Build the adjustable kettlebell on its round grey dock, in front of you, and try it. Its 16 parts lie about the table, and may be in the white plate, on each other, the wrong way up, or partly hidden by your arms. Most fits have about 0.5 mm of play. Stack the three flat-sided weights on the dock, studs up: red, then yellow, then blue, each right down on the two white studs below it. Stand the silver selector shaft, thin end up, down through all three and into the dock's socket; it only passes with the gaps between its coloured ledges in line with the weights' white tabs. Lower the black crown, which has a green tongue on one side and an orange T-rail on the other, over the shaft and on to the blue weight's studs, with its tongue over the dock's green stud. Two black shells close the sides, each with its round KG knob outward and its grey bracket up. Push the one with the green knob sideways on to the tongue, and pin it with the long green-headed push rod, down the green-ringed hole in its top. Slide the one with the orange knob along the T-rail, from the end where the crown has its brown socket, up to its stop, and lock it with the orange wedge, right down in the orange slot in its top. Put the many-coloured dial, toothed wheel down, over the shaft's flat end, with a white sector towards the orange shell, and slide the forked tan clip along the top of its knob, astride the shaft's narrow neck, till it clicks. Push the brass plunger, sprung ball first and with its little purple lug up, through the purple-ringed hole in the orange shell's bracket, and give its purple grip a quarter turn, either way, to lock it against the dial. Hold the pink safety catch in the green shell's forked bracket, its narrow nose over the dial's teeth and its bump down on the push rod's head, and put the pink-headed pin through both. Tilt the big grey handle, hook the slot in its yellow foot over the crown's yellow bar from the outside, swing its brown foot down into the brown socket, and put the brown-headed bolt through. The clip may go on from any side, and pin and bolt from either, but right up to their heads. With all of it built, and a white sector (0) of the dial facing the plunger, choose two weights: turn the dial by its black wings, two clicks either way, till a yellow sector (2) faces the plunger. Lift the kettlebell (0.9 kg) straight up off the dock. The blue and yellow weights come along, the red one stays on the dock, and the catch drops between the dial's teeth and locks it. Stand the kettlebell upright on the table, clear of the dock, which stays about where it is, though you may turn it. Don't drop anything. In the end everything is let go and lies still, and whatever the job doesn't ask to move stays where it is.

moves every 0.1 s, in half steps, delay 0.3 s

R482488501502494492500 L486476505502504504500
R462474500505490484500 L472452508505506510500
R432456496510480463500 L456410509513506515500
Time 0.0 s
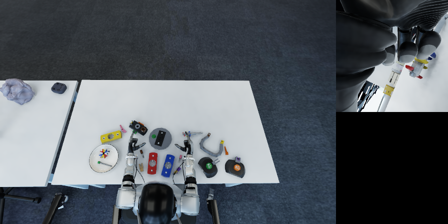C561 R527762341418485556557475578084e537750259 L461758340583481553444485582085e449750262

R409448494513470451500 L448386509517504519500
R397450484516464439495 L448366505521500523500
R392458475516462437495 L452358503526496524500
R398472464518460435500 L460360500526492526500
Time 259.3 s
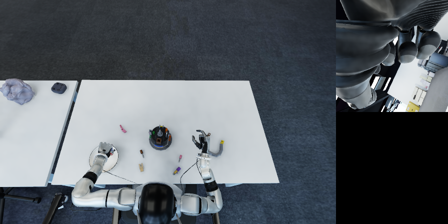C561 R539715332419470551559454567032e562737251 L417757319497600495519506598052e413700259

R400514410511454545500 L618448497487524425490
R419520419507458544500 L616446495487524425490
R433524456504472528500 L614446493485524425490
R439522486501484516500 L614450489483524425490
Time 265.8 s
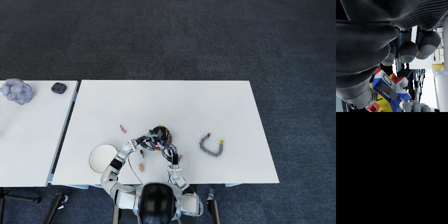C561 R500724316427435518546472584029e542750248 L486727323585500447551472581060e429732278

L479496513
L485494509
L490494507
L494496504
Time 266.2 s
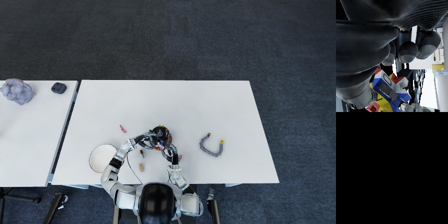C561 R500724316427435519546472584029e542750248 L484727324585500447551472581060e429732279

L494496504
L494496504
L494496502
L494496502
L496496502
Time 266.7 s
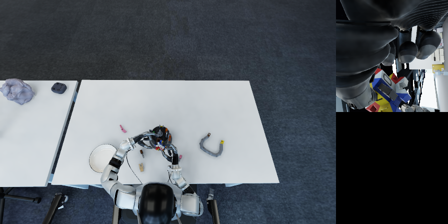C561 R500724316427435519546472584029e542750248 L483727325585500447551472581060e429732279

hold
hold
hold
hold
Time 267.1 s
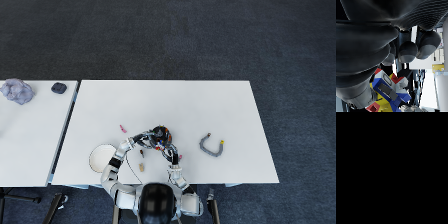C561 R500724316427435519546472584029e542750248 L482726325585499447551471581060e429732279

L491496513504486500500
L482492525508474500500
R501498510495492490490 L461488542512454499500
R501496522491484481490 L447484555516440501500
R500490540486474465490 L429478558518430501500
R499490552479468455490 L421472557522428501500
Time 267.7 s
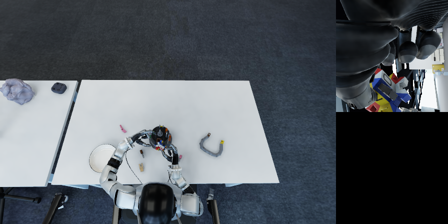C561 R500724316426435519546472584029e543749249 L480725328590499457541468585060e427731278

R496492558474470443490 L409466550522426501500
R494494561470472438490 L402460542522424501500
R492500561470480432490 L404458530520430501500
R492504563470488430490 L407456520518436501500
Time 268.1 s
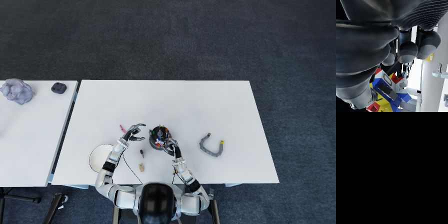C561 R500722323411455509525470592029e551745258 L467721338600501497503459591060e423730272

R492512565468502430490 L425462511516448501500
R492520565466510428490 L438468504512458503500
R496528564468524434490 L466482500508476504500
R500530564470534438490 L484494499502488504500
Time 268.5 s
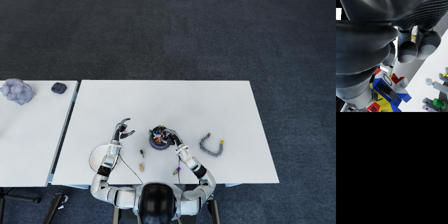C561 R496720333400497499500479598029e556731277 L451714343593499538467450580060e420728267

R505530556473540450490 L494502498
R515524551479542459490 L498504498
R519524541488534475490 L498504498
R518522535495526484490 L498504498
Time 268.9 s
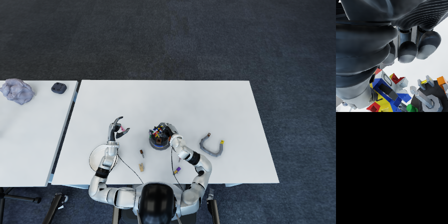C561 R492723342407536505504496600029e549717292 L445710343587497550456447573060e419727265

R518508525502516494490 L498504498
R513492519504510498490
R511484513506506500490
R509484513506506500490
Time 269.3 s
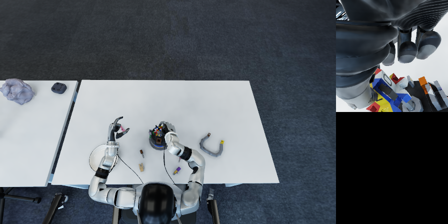C561 R492730346415551513518505598029e540713296 L445711343586497551456447573060e419727265

R507484512506506500490
R509484513506506500490
R505486510
R502488508
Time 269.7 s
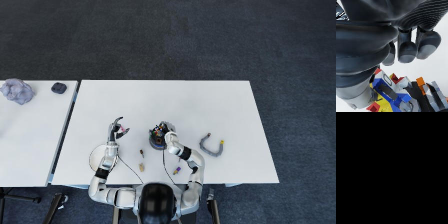C561 R493731347416552515520504598029e540713296 L445711343586498551456447572060e419727265

R502492504
R500496502
hold
hold
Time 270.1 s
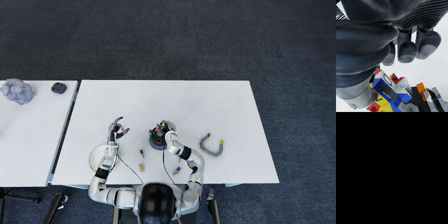C561 R494729348416552518522503598029e540713296 L445711343586498551456447572060e419727264

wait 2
R500504500500494502490
R498510500498490502490
R498512498498490500490
R498512496496494500490
R500510498
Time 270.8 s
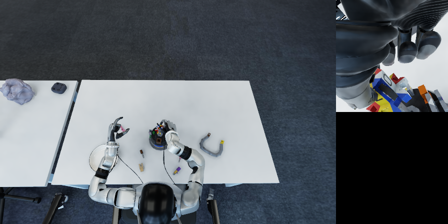C561 R494728349416551517521501598029e540712296 L445711343586498551456447572060e419727264

R500510498
R502510498
R502508498
R500506498
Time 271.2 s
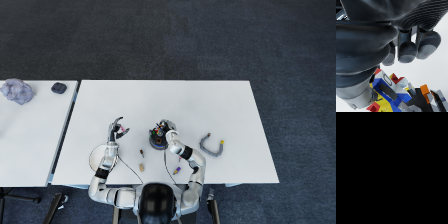C561 R493729349415550514517502598029e541712296 L445711343586498551456447572060e419727264

R500504498
hold
hold
hold
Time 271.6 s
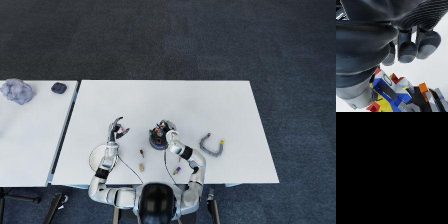C561 R494730348415551514517503598029e541712296 L445711343586498551456447572060e419727264

hold
R500502500
R500504500
R500506500
R500506500
R500504500502500498490
R500504500
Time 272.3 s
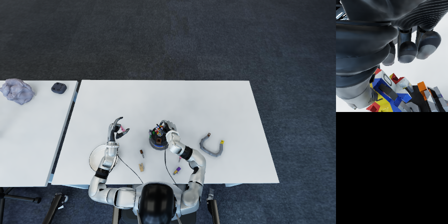C561 R494730348415551513517503598029e541713296 L445711343586498551456447572060e419727264

R500504500
R500506500
R500510500
R498512500
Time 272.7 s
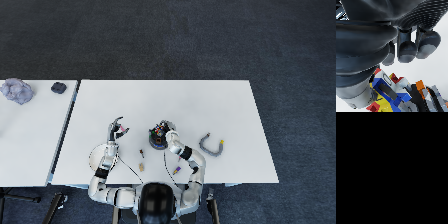C561 R494731348415551514518503598029e541713296 L445711343586498551456447572060e419727264

R498508500
R500504500
hold
hold
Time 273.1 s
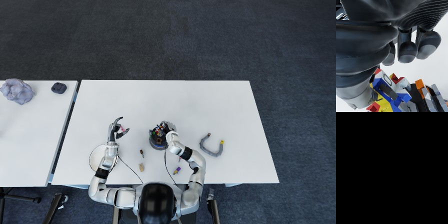C561 R494733348415552514518502598029e542714295 L445711343586498551456447572060e419727264

R500506498
R500510494498498500490
R500516494
R500520496
R500518498
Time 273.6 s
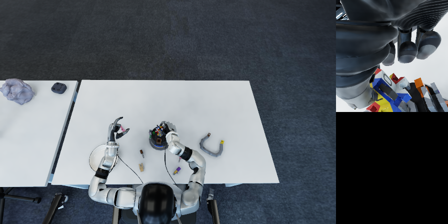C561 R494733348415551514518503598029e542715295 L445711343586498551456447572060e419727264

R498518498
R498518498
R500518498
R500516498
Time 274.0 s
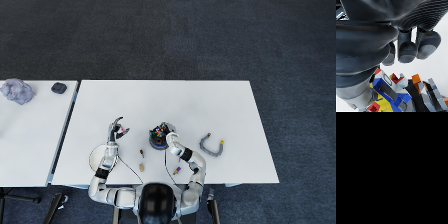C561 R494736348415551513517503599029e542717295 L445711343586498551456447572060e419727264

R500518498
R500514498
R500510498
R500506498
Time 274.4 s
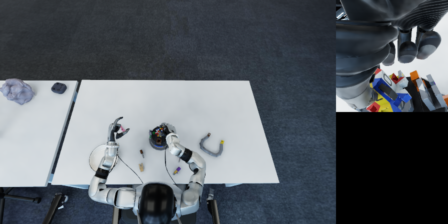C561 R494738348415551513517502599029e542718294 L445711343586498551456447572060e419727264

R500506498
R500504498
R500504498
R500504498
R500504498
R500504498
R500504498
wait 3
R500506498
R500512498
R502516498
R502516498500498500490
R502516498
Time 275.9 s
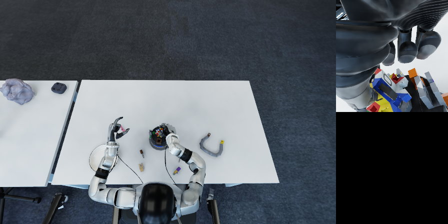C561 R494740348415551513517502599029e542719294 L445711343586498551456447572060e419727264

R502516498
R502518498
R502516498498498498490
R500512498
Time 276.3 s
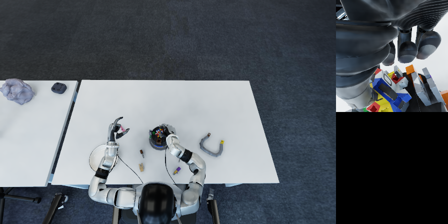C561 R494742348415551513516502599029e542720293 L445711343586498551456447572060e419727264

R500506498
R502504498
hold
hold
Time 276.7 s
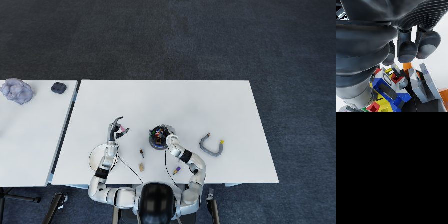C561 R494744348415552512515502599029e543721293 L445711343586498551456447572061e419727264

hold
hold
hold
R500502498498500500514
R500502498498500500505
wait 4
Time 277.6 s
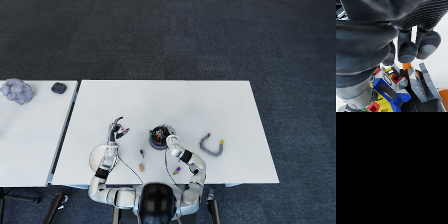C561 R494744348415552512515502599029e543721293 L445711343586498551456447572061e419727264

R500500500500500500510
R502500498500500500510
R502488500502500500505
R500470504
R498454504
R496436506506500504500
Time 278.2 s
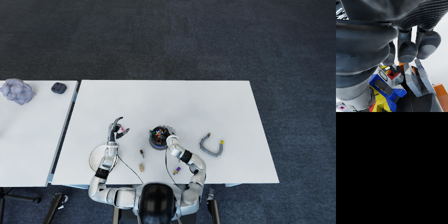C561 R494746347416553510515505599035e543721293 L445711343586498551456447572061e419727264

R495444508508500504500
R495462508508500504500
R499476510508502504500
R497478510508500504500
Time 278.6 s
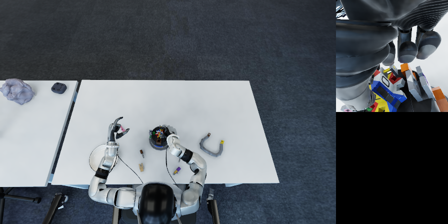C561 R495741346416554509515507599035e543719294 L445711343586498551456447572061e419727264

R497478510508500504500
R497480510508500502500
R499482510508502502500
R500488508
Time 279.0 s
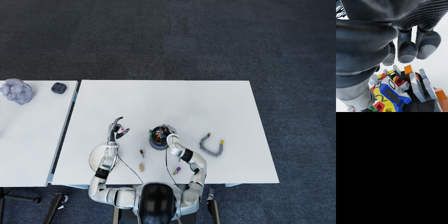C561 R495740346416553509515507599035e543718294 L445711343586498551456447572061e419727264

R500494504
hold
hold
hold
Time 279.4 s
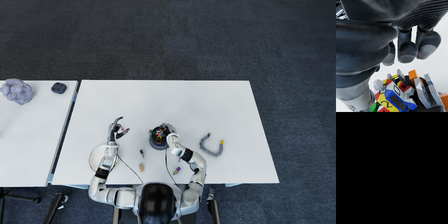C561 R494738347415552511515504599035e543717294 L445711343586498551456447572061e419727264

hold
R508476498500498502500 L522510493505506512500
R516454497 L545520483509512523500
R548446491505496518500 L582544463515528541492
R577452485510496533500 L607562447515540553492
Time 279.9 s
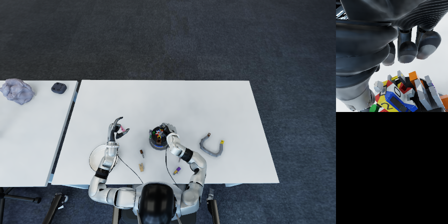C561 R495737347415552512516503599035e544717294 L445711343586499551456446572061e419727264

R603450482523498545500 L614576435512552561491
R607440481535500550500 L612584429506558564493
R613436483547508547500 L598590426502560564492
R619432487553516545500 L590592424500562562495
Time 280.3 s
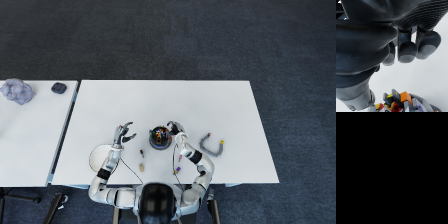C561 R507730347410542516517500598035e554717288 L458718337591517537483433572055e419727264

R621430483560526538500 L569596422496562560493
R629432478566532532500 L553598423492562561494
R618440471563536518500 L533600424490562561495
R610448467561538506500 L519598425488562559500
